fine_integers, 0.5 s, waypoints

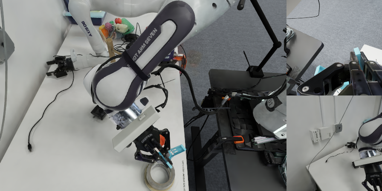R 438 243 199, -68 49 -55, 73 56 -40, 8. Camera 498 408 752, 5 -59 -80, -100 -8 0
43806,24277,19944,-11481,-18219,-686,795

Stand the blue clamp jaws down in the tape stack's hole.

45739,27317,15748,-10396,-16107,-823,17
